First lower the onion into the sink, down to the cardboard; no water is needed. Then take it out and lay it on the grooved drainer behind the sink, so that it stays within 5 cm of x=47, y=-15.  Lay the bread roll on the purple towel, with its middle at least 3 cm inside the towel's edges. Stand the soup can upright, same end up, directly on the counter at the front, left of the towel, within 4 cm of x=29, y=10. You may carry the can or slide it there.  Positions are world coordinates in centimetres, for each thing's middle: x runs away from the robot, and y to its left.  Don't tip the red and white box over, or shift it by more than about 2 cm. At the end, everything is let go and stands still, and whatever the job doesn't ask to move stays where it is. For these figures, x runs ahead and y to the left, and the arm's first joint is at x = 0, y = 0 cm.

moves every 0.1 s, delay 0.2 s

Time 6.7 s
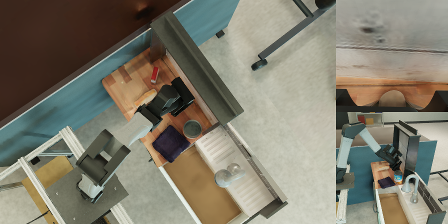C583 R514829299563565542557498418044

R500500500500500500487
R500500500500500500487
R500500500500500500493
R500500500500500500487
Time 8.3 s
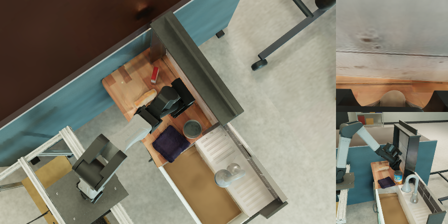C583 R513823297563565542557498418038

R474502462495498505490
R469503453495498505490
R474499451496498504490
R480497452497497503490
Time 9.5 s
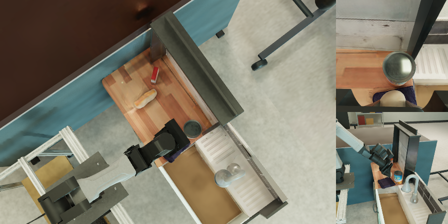C583 R508816261561568541557498418038

R507511466498491505490
R506511473498493504490
R509513480498492504490
R512515483498491503490
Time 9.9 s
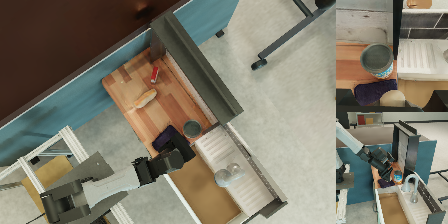C583 R512818250558570541560498420038

R518518478499491503490
R512513482499494502490
R510518487499494501490
R510524492499494501490
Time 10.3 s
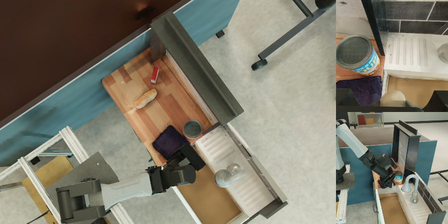C583 R519824240553574542563499422038

R514531491500495501490
R513536491
R513535494500498498490
R513532499500499496490
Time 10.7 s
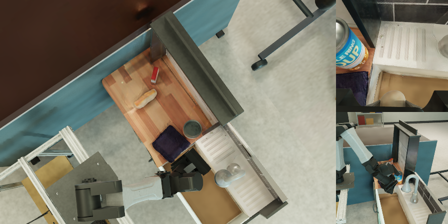C583 R520833238548576544566501425038

R511522500500499496490
R509517500501500495490
R507514500501500495490
R504515500501500497490
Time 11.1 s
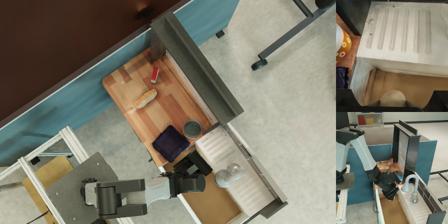C583 R522844237547577543567502425038

R499516500
R497514500
R497512500
R496511500
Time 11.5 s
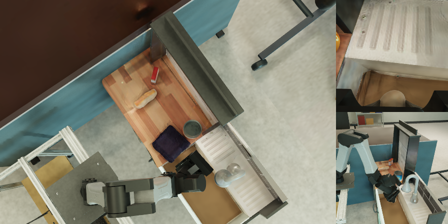C583 R525849237549575544566500425038

R496511500
R495511500
R494510500
R494507500
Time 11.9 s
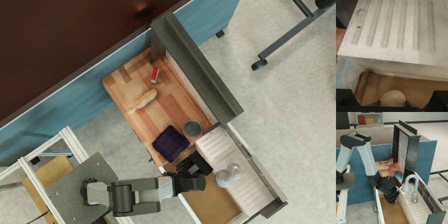C583 R525852237550575544566499425038

R494504500
R494503500
R493503500
R493503500
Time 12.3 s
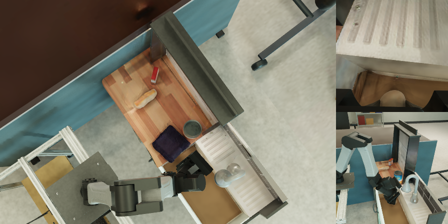C583 R526853237550575544567499425038

R494503499
R495503499
R495502499
R496502500
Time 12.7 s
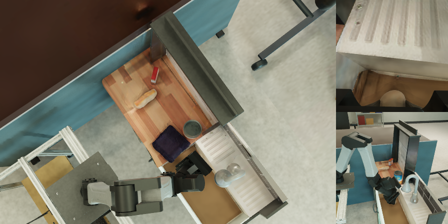C583 R525853237551574544567499425038

R496502500
R496502500
R496502499
R496502499
R496502500
R496502500
R496502500
R497502499
R497502499
R497502499
R497502500
R497502500
R497502499
R497502499
R497502499
R497502500
R497488500
R498474499
R500457501500501499490
R512440504502501493490
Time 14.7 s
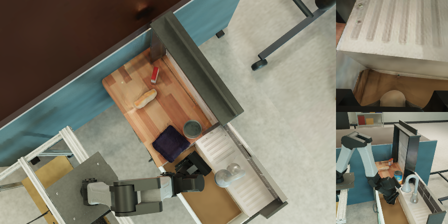C583 R523853236548576544567501426038

R527428512504504487490
R534426517506508485490
R543432525505513485490
R552437529505518485490
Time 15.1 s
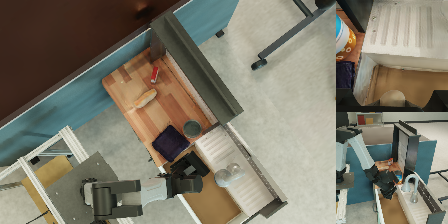C583 R520838237547577544565504424038

R548451521504515486490
R552457518504517486490
R554462516504519487490
R554465515503518487490
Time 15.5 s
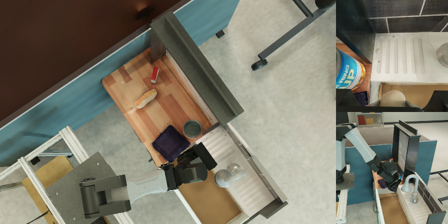C583 R527829245554575539556503417038

R554474516504516486490
R548483512504514488490
R546487510504513488490
R544486511504510486490
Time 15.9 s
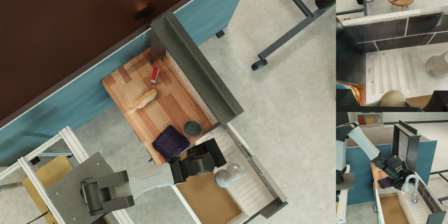C583 R535826247560574530544500410038

R541483512504506485490
R535486512504504486490
R531489511504503488490
R528492510504502489490
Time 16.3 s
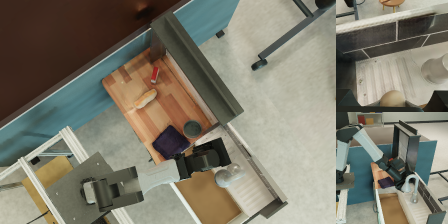C583 R541829248565572524536499407038

R525494510503502491490
R522497510503502492490
R520499509503501493490
R516498508502501494490
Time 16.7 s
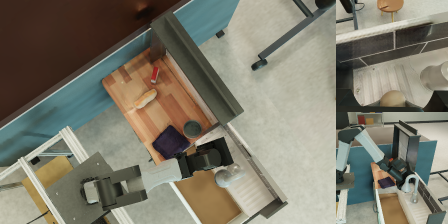C583 R545829249568569524534498406038

R513498507502501495490
R511499506502501496490
R511499506502500496490
R511498506502500496490
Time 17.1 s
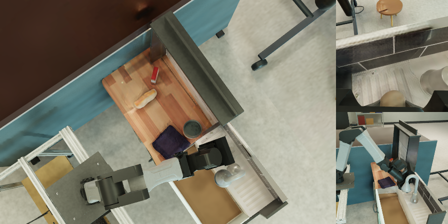C583 R546829249569568524534498406038

R509499505501500497490
R505499504
R503499503
R501499502
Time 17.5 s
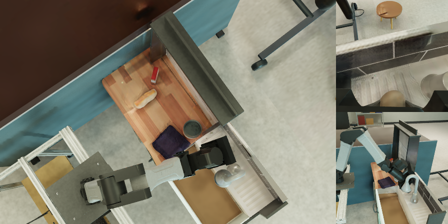C583 R549829250571566524534498406038

R501499502
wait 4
R500499501501500500521
R501499500501500500521
R500499500501500500516
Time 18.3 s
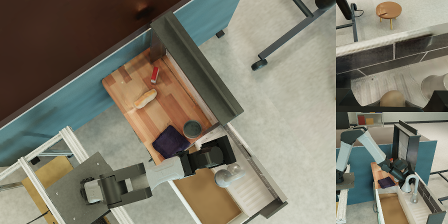C583 R549829251572566524533498406040

R503493501
R503493501
R503493500
R503494500
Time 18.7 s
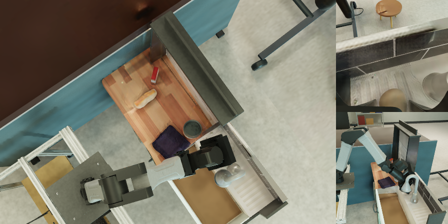C583 R548830251571567524533499406058

R503494500
R493483496
R482473493
R472465488
R469460486500498497500
R466466486500496497500
R462476485499494499500
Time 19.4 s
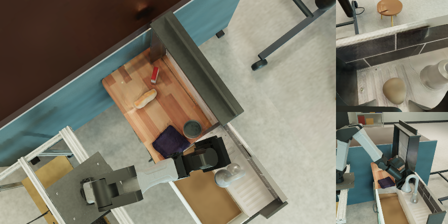C583 R542825249570567524534499406058

R463486486499494501500
R462490494498493502500
R459491502498492503500
R461491505498492503500
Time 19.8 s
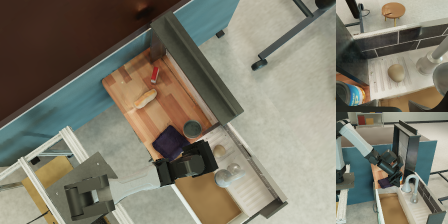C583 R531816246570566528538499407058

R461491513498492503500
R461493519497492504500
R459496522496493505500
R460498523496495506500
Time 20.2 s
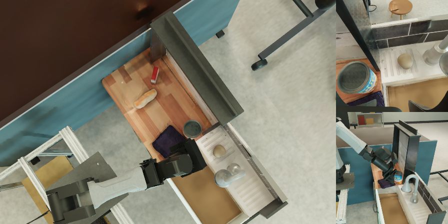C583 R518812250565568534547500412058

R462499521495498506500
R465499520495500506500
R467499522495501505500
R471496523495502504500
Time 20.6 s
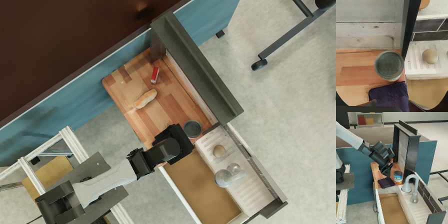C583 R507812259557573538555500417058

R475492526496502503500
R479489528497503502500
R480491528496504502500
R479496527495504503500
